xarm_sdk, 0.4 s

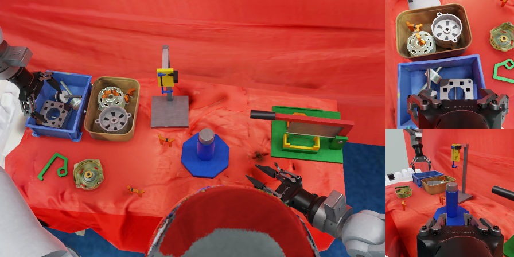R 374 -81 127, 54 77 -33, 82 -57 0, 35. L 525 479 70, -4 -35 -94, -99 14 -1, 99. Camera -33 21 1107, 46 5 -89, 12 -99 0
right.set_servo_cartesian([373.6, -81.2, 126.7, 179.7, -70.6, 55.4])
right.set_gripper_position(290)
left.set_servo_cartesian([525.1, 478.9, 70.1, -179.4, -20.5, -98.0])
left.set_gripper_position(823)

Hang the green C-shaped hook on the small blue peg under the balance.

right.set_servo_cartesian([373.6, -81.2, 126.7, 179.8, -70.6, 55.3])
right.set_gripper_position(284)
left.set_servo_cartesian([524.1, 479.7, 135.0, -179.4, -20.4, -98.4])
left.set_gripper_position(384)
